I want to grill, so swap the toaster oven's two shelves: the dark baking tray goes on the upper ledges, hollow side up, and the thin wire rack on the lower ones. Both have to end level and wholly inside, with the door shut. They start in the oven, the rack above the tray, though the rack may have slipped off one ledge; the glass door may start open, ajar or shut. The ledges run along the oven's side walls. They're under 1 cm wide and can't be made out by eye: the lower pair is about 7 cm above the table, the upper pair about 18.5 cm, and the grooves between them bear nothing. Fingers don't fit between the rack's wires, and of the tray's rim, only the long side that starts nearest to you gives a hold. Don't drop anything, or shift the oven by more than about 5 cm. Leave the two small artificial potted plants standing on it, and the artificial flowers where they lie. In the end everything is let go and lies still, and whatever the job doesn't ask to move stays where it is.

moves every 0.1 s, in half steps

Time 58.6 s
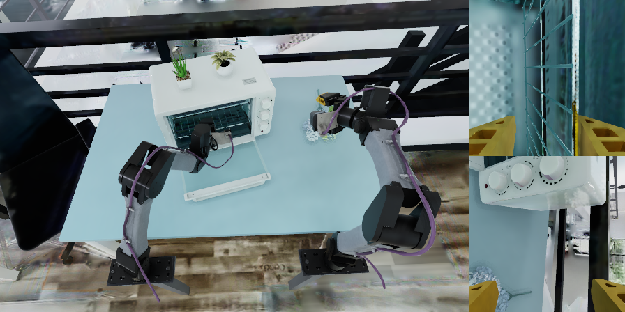C558 R565656394446547570486413547060 L473703421515533593508594466041

L503522488457506490505
L503522486455506489500
L505518480462506492500
L505514474470508496500
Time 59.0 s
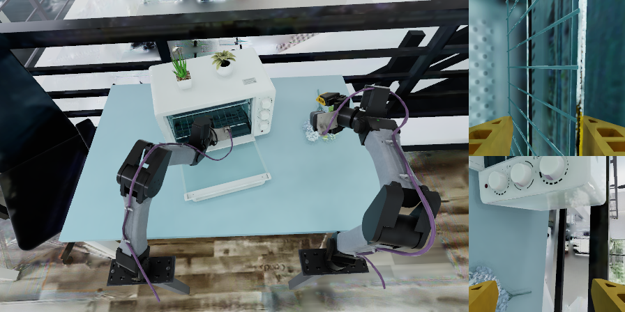C558 R565656394446547570486413547060 L473706423516543589513588455044

L508510458478508499500
L513506445482508499500
L516502433484508501500
L514504425486506501500
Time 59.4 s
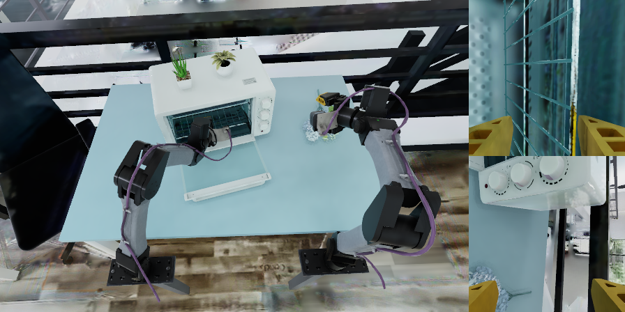C558 R565656394446547570486413547060 L473705420517546587514587452044

L523496415488508501500
L525490407490506503500
L522478401492504504500
L520470397496502504500
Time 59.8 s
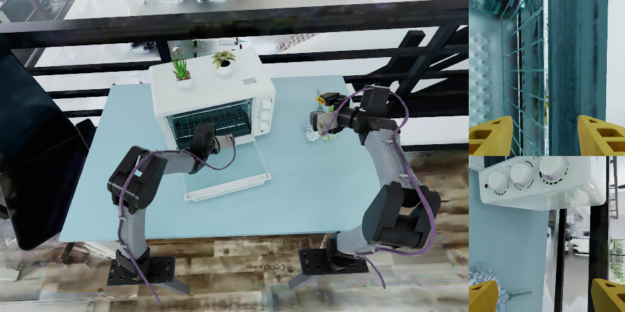C558 R565656394446547570486413547060 L477702409519546586512586451044

L513472403
L510484398496500504500
L508494396496500504500
L506502388496500506500
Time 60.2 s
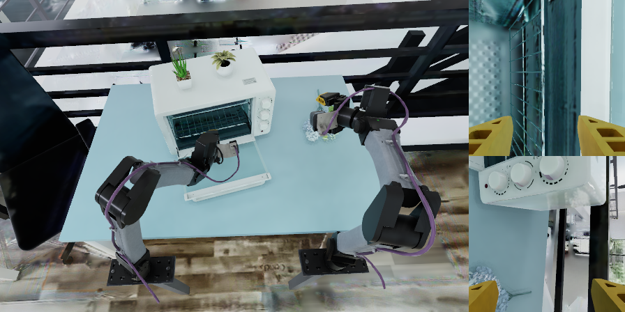C558 R565656394446547570486413547060 L480697398520545587512587453045

L503502416496500504500
L503502418
L501504414498498504500
L500510394498498506500
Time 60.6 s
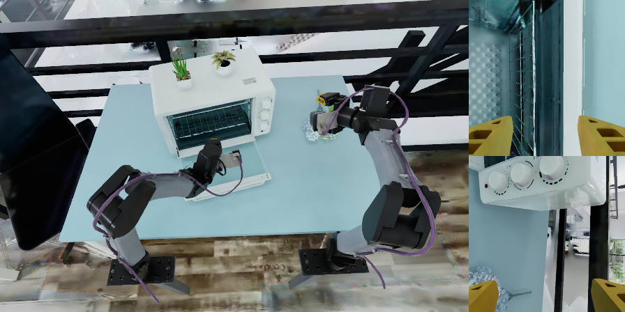C558 R565656394446547570486413547060 L483696385520544588511588454045

L501510414
L496508420
L493510415500498504500
L490514399
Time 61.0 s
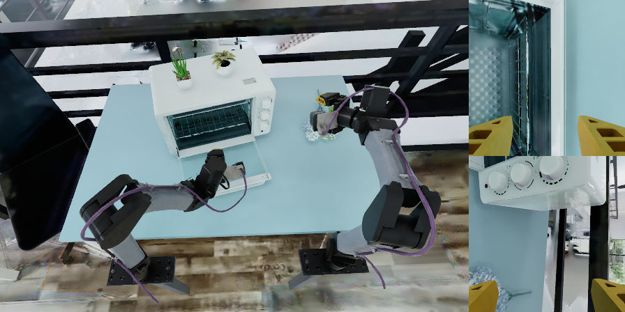C558 R565656394446547570486413547060 L485696376520542589511589455045

L493512415
L490510421500498504500
L487514417500496506500
L485520403497496510500
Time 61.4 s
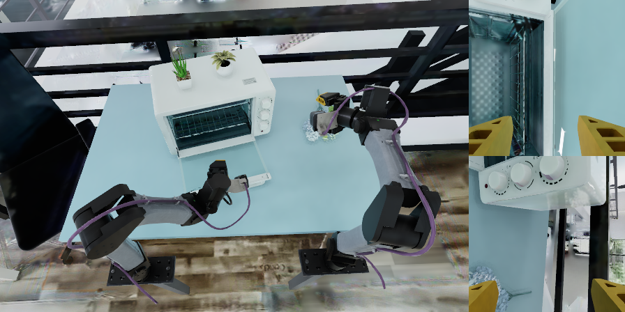C558 R565656394446547570486413547060 L488695364522539589512590458045

L492520399498498508500
L483522407497496510500
L470530432495494514500
L463548446497494518500
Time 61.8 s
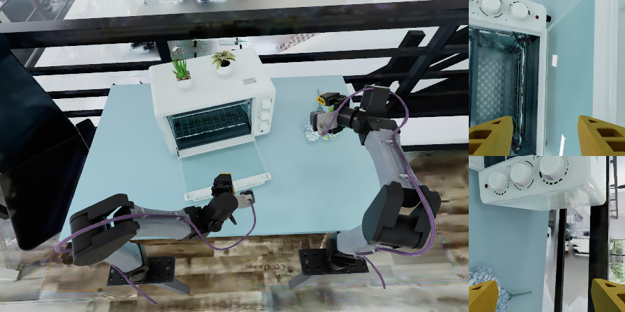C558 R565656394446547570486413547060 L493694351525536590514591460045

L462558458499492518500
L464558464499494518500
L472560472499498516500
L471560482499498516500
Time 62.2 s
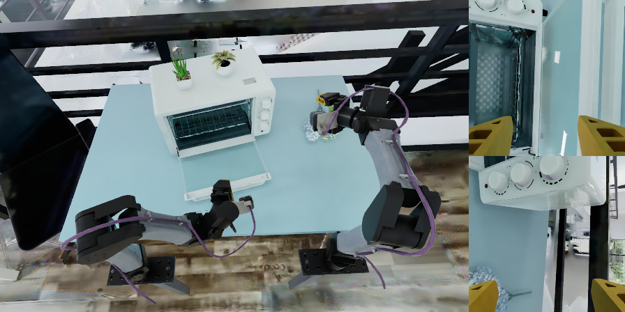C558 R565656394446547570486413547060 L492697348523535591514591462045

L471560482499498516500
L475554483499500516500
L477550483499500516500
L477548483499502516500
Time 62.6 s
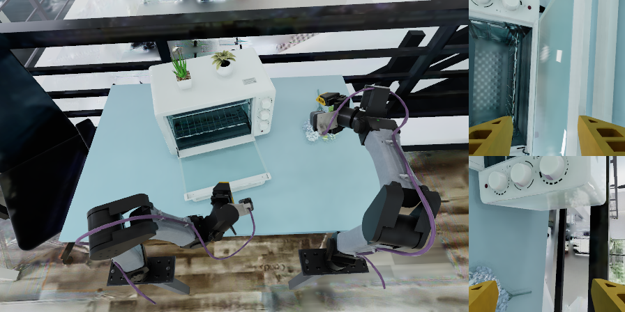C558 R565656394446547570486413547060 L492701348522533592515592464045

L475550483497502518500
L473548482497502520500
L475542483497502520500
L475538483497502522500
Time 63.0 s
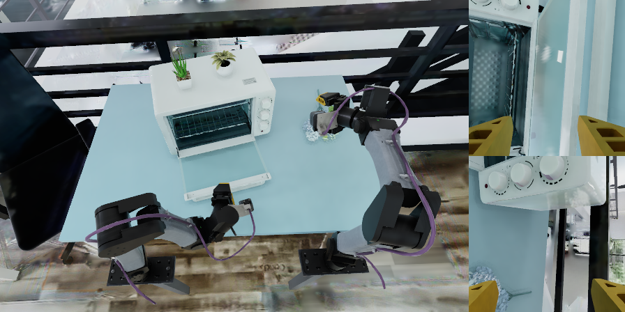C558 R565656394446547570486413547060 L492703348522531592517592465045

L473538480497502522500
L473538480495502524500
L473540480495504524500
L475534485495502522500
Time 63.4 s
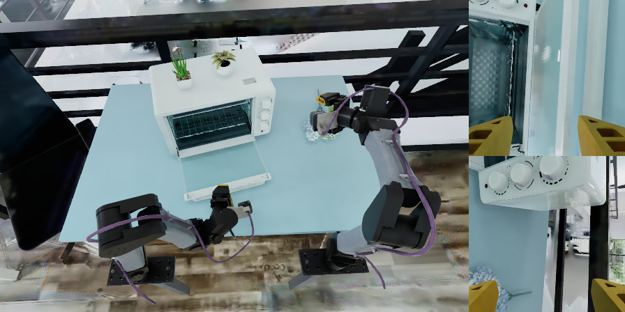C558 R565656394446547570486413547060 L490705346521532592514592464045

L480528491495502518500
L488516495497502512500
L494510498498500508500
L498506498
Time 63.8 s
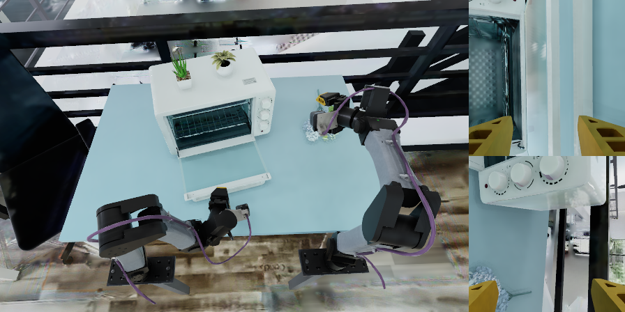C558 R565656394446547570486413547060 L488707345520535592508593463045

hold
hold
L504496502
L504494502
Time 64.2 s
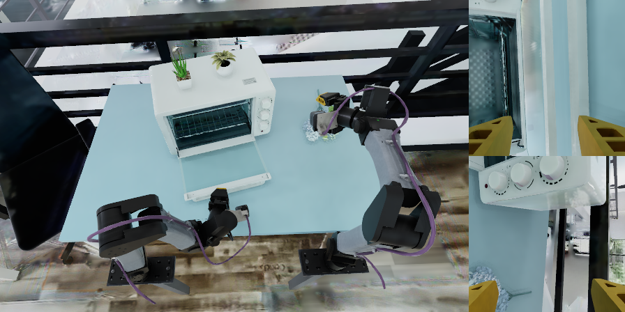C558 R565656394446547570486413547060 L488708345519536591506592462045

L504494502
L504494502
L504494502
L504494502
L504494502
L504494502
L504496502
L504496502
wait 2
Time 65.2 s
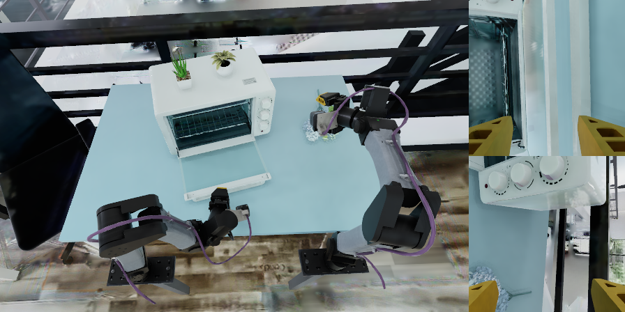C558 R565656394446547570486413547060 L488708345519536591506593463045

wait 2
L495504514
L490510528
L488514541
L485518547
L492512544502508500500
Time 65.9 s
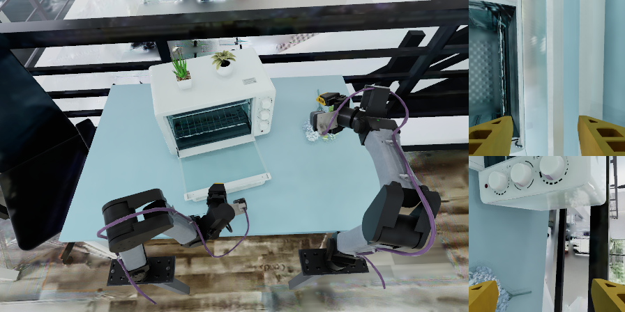C558 R565656394446547570486413547060 L485710352515536592509592463045

L496508538502512498500
L501488526500512498500
L503468514498512498500
L505434510494512498500
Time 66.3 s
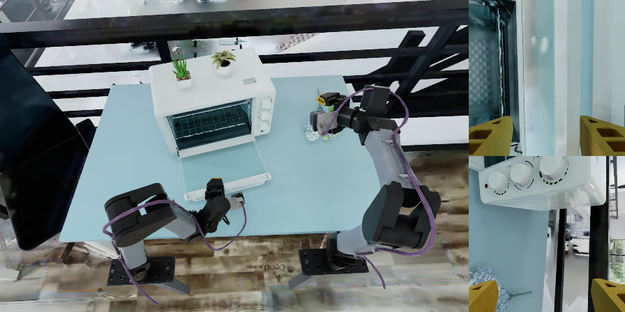C558 R565656394446547570486413547060 L484710356516537592508592462045

L505402512492510498500
L502376528490508495500
L498364542488506495500
L495370554488506493500
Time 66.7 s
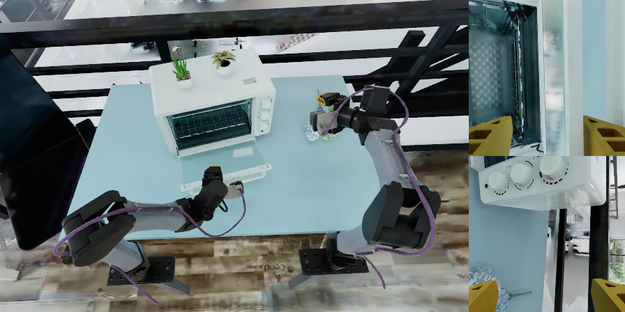C558 R565656394446547570486413547060 L483696359518541589508590457045

L491378558486506493500
L491404550488508495500
L492420542490508497500
L497432518496508498500
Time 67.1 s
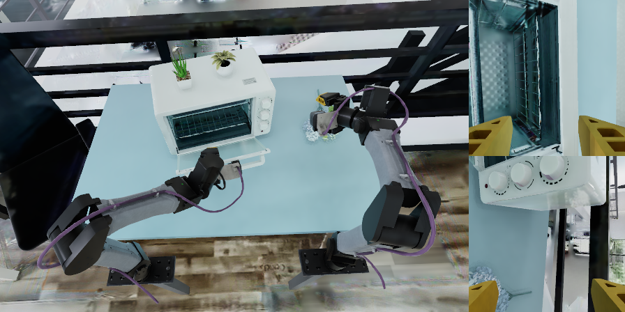C558 R565656394446547570486413547060 L482682368518549585510585448045

L502434500502506496500
L507424474508506496500
L512410457510504495500
L515416449512504493493
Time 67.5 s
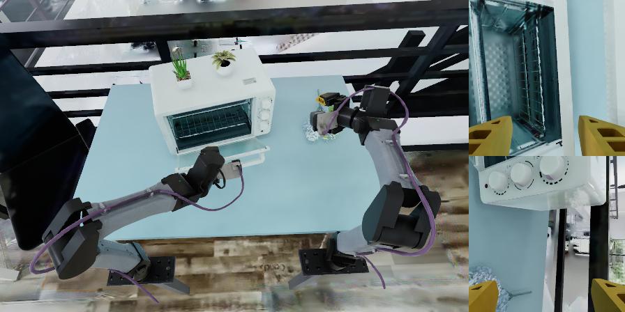C558 R565656394446547570486413547060 L483677365519551584507585447044

L513434449513500491493
L507480452510498493480
L505522450508496496484
L501558450506496498477
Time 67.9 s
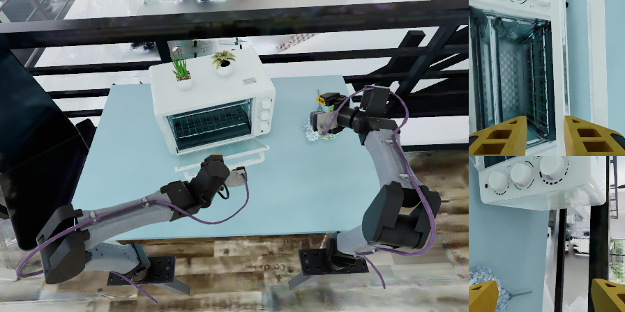C558 R565656394446547570486413547060 L486673358521547586508587451023

L499574450506496498485
L498546470508496494493
L498538494509496490493
L497542512507496490493
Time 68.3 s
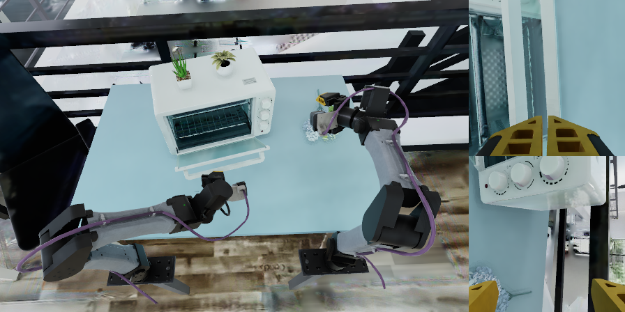C558 R565656394446547570486413547060 L486684351520546587507588452000

L492558534504498492500
L487564549504500496500
L490542543504502494500
L498520542504506494500
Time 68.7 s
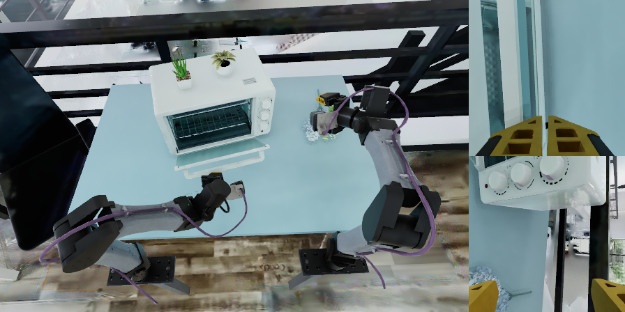C558 R565656394446547570486413547060 L484694357518546587509587452000

L495504548504506494500
L486482563502504494500
L478462571498502496500
L483426581494504496500
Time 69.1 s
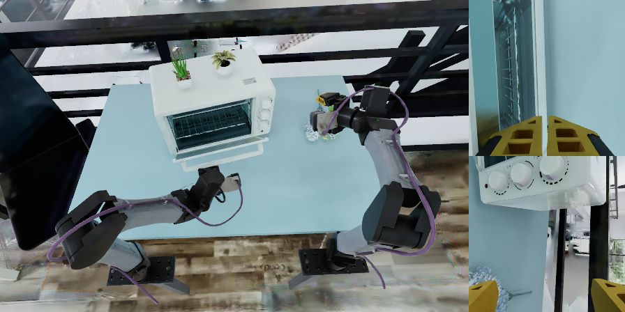C558 R565656394446547570486413547060 L481694365518548586510586449000

L493396588490506491500
L491392594484508491500
L489402590480512491500
L492430576478514495500
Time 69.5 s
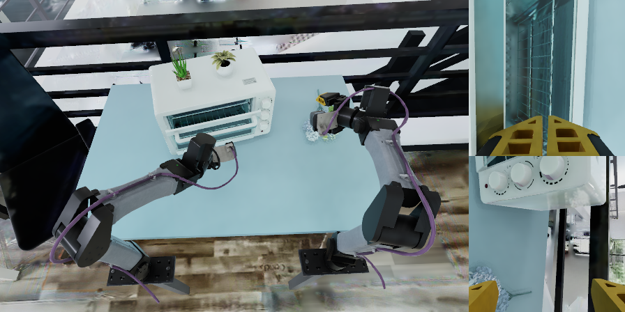C558 R565656394446547570486413547060 L477676382518552583518582445000

L494458564478516497500
L498492544478516501500
L498508532480516503500
L498510528484514503500
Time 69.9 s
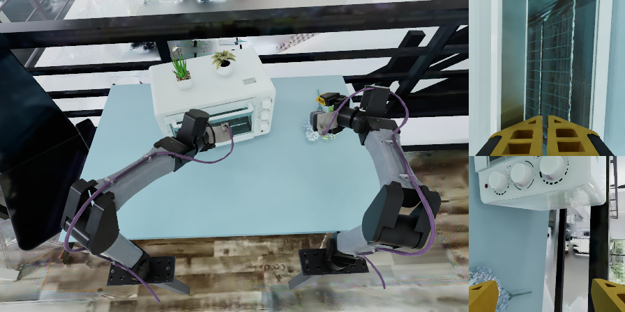C558 R565656394446547570486413547060 L476671391520558579519577439000

L498506530486512503500
L499506520490512501500
L497504520496508500500
L495504522
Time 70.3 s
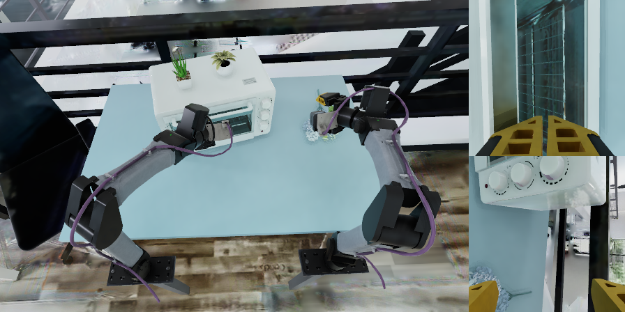C558 R565656394446547570486413547060 L477671391523563574516573433000

L493502522
L494500506
L495498488
L492494460
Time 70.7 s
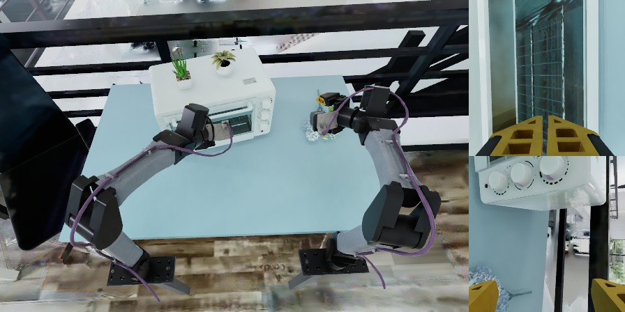C558 R565656394446547570486413547060 L476672391524563574516572433000

L490490433
L473474416
L465450414506502496500
L448444419506502496500
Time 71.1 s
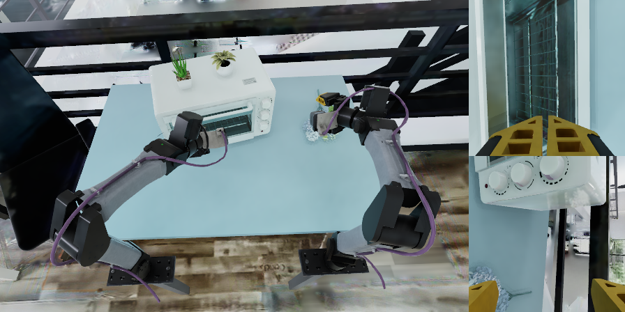C558 R565656394446547570486413547060 L473670383523562575515574434000

L438458422
L438476428
L453496447494504504500
L463500452492506504500
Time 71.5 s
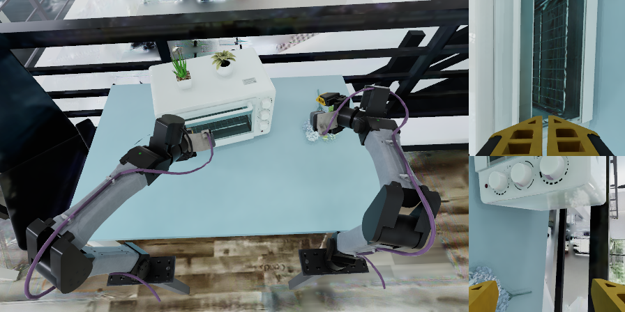C558 R565656394446547570486413547060 L463661375521559578519576438000

L471506452492510504500
L471504450492510504500
L475498453496510502500
L482498457496510500500
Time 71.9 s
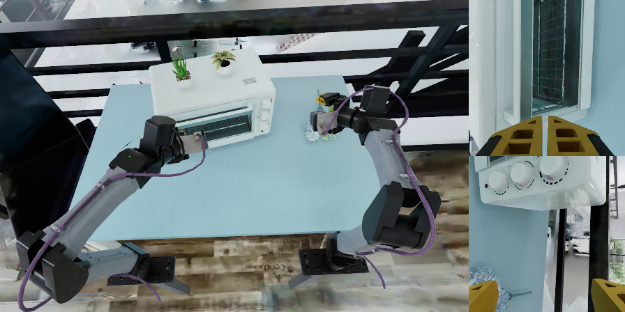C558 R565656394446547570486413547060 L458659372520560578519575437000

L486504459496510500500
L488508463494510502500
L490508463494510502500
L490506465496510502500
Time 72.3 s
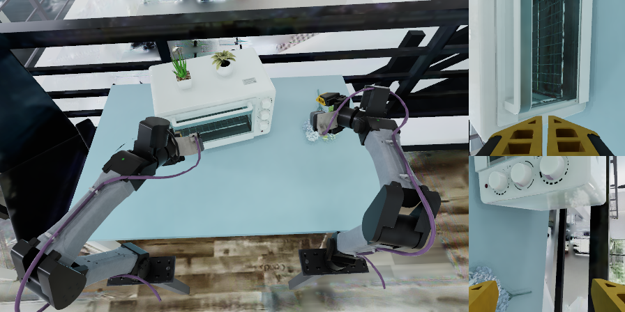C558 R565656394446547570486413547060 L455658370520561577518575436000

L490502465496510500500
L494502468498510500500
L500506472498510500500
L503508474496510500500
